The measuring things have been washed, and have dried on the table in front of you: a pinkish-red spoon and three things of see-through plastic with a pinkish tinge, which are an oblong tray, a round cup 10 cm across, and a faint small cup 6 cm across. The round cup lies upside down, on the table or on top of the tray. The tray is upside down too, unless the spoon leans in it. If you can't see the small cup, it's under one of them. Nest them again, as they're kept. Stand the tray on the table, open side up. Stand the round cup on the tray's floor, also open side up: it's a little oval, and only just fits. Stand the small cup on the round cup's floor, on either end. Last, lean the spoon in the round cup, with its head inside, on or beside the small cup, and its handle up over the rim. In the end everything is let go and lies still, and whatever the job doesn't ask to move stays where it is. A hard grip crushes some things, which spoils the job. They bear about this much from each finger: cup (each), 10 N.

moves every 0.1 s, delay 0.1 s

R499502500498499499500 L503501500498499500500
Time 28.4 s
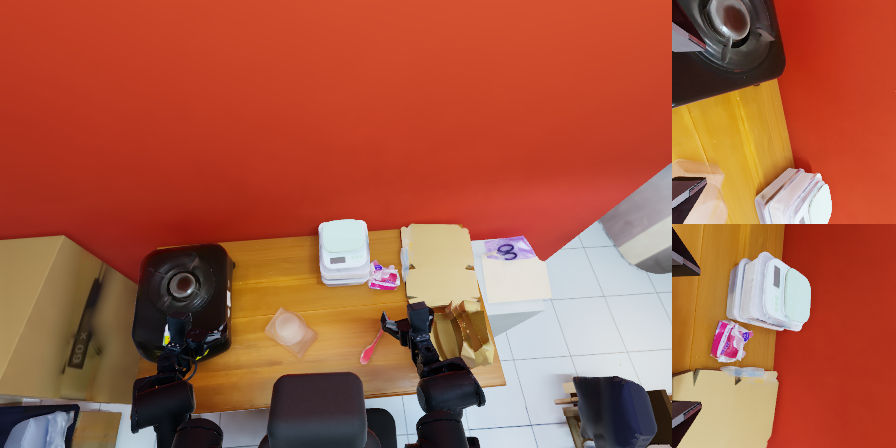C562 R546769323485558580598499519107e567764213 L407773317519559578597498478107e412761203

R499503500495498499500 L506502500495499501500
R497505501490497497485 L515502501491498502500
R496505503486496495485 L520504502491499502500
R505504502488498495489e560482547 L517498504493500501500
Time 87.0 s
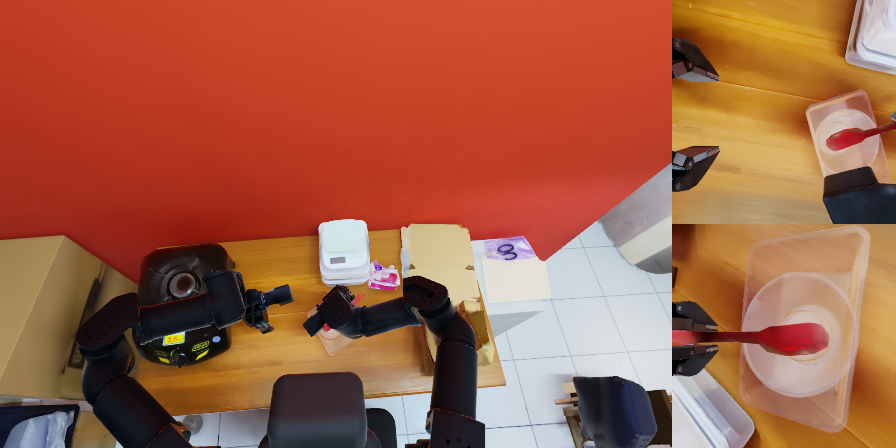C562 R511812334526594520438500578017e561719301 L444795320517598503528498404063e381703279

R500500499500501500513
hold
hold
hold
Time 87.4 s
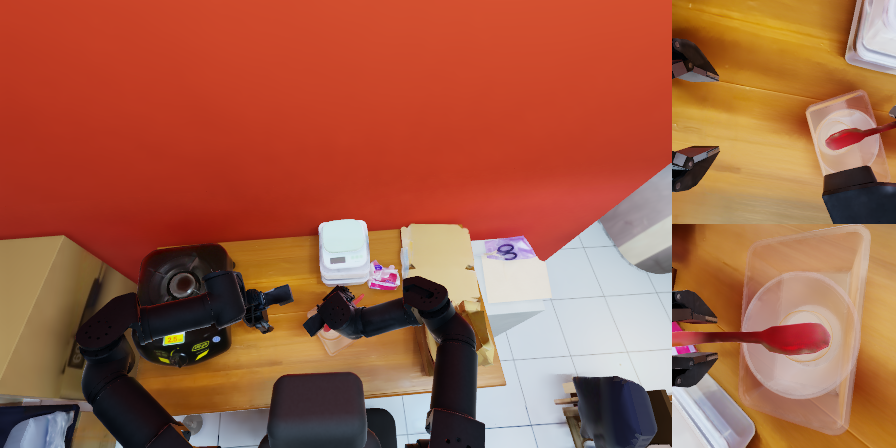C562 R511812334526594520439500579030e561719301 L444795320517598503527498404063e381703279

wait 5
R499497500
R499494499
R496486499
R495480498
R497473498
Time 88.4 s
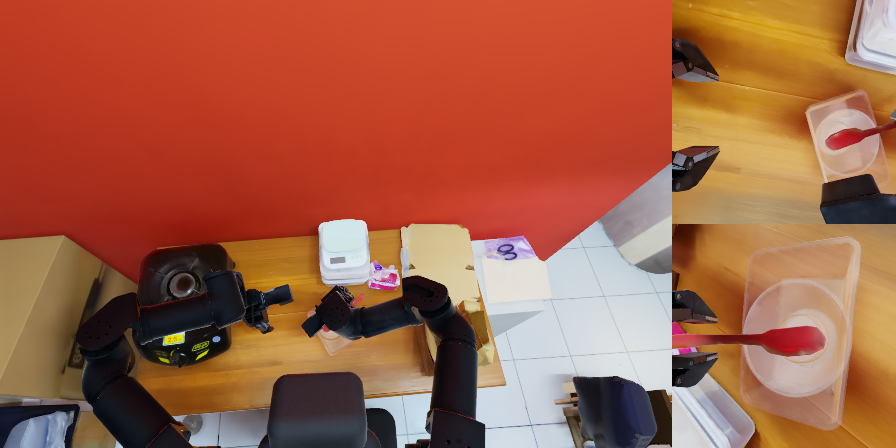C562 R509808333526595519439501579030e562717301 L444795320517598503527498404063e381703279

R500469498
R508465500501500501515
R514463501501500501515
R520466502501500500522
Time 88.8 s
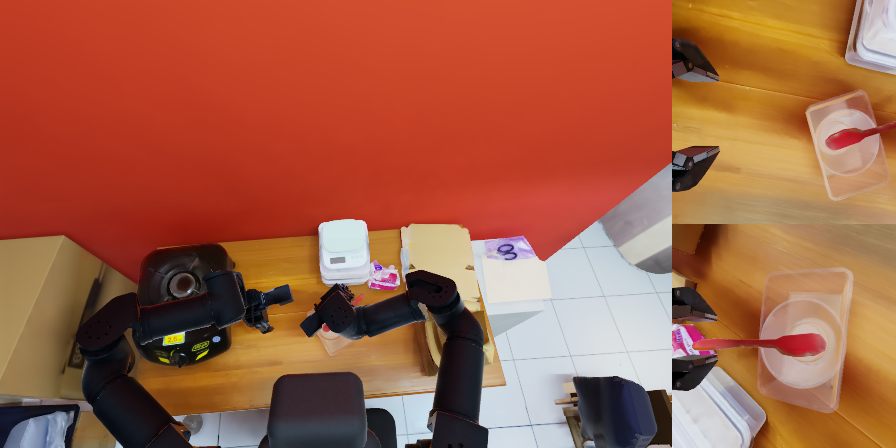C562 R512796331526595519439501579042e566709302 L444795320517598503527498404063e381703279

R520469503501500500514
R516478503501500500513
R511485503501500500507
R505492501
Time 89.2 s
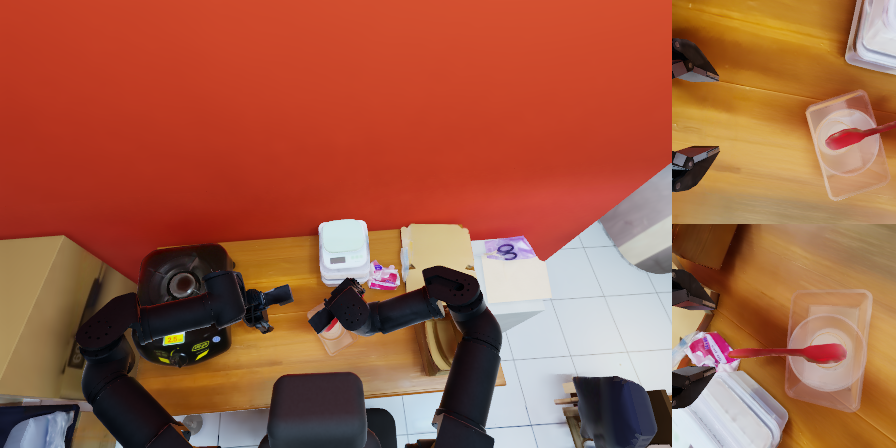C562 R518787331526595520439500579059e573703302 L444795320517598503527498404063e381703279

R502497501
hold
hold
hold
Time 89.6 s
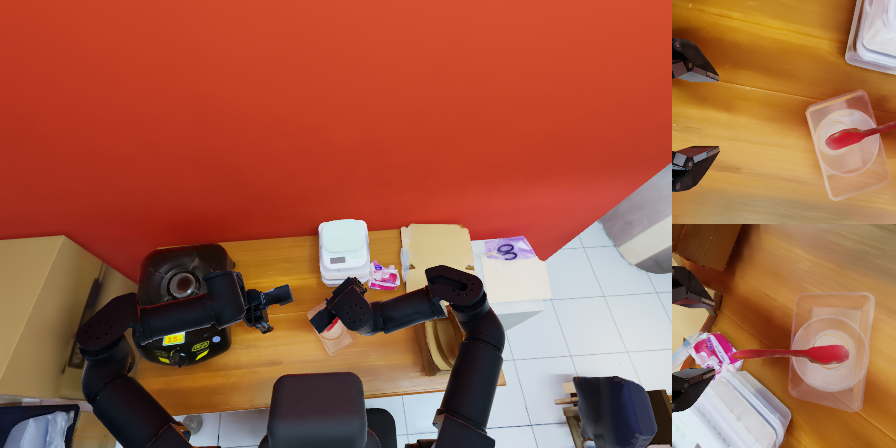C562 R518786331525595520439500579060e574702301 L444795320517598503527498404063e381703279

hold
hold
hold
hold
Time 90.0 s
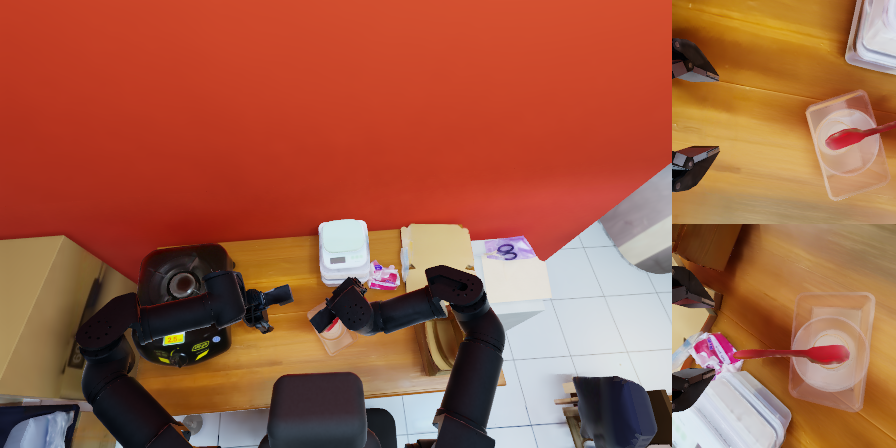C562 R518786331526595520439500579060e574702301 L444795320517598503527498404063e381703279

hold
hold
hold
hold
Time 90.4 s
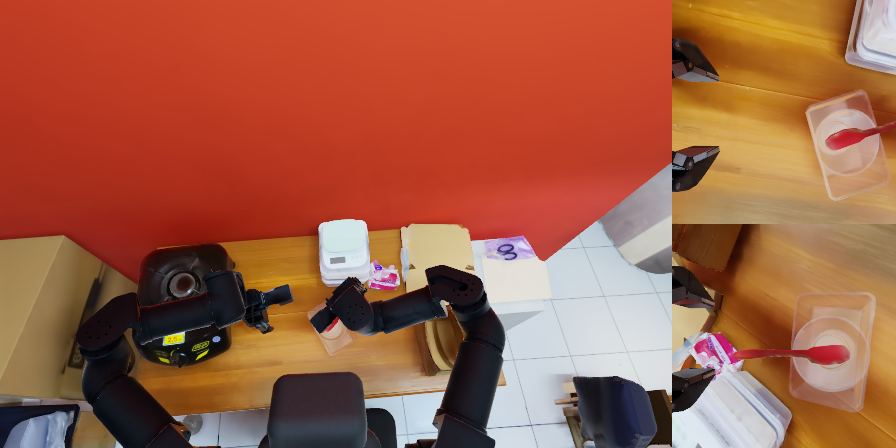C562 R518786331526595520439500579060e574702301 L444795320517598503527498404063e381703279

hold
hold
hold
hold
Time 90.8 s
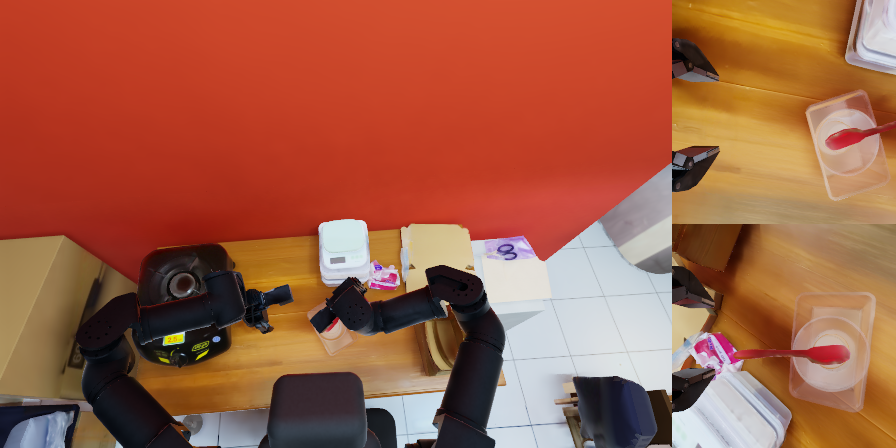C562 R518786331526595520439500579060e574702301 L444795320517598503527498404063e381703279

done
